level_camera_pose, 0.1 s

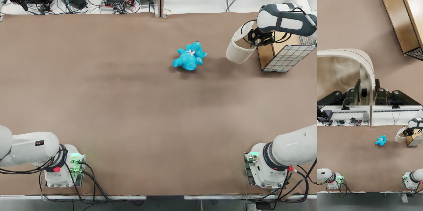R 507 840 653, 2 100 -2, 91 -2 -41, 24. Camera 1048, -1 94 35, 100 1 0
R627710413502600498591498459024

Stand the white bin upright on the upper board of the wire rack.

R628688412500600499592500460000
